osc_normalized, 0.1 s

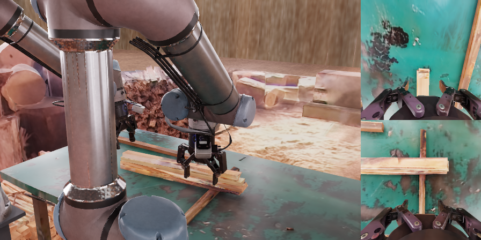R 407 -166 89, 0 0 -100, 6 -100 0, 88. L 504 222 86, 1 -20 -98, 100 6 0, 88. Camera -405 -634 570, 79 53 -30, 55 -83 0

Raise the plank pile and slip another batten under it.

[0.012, 0.005, 0.004, 0.000, 0.000, 0.009, -0.99, 0.000, 0.000, 0.000, 0.000, 0.000, 0.000, -1.00]
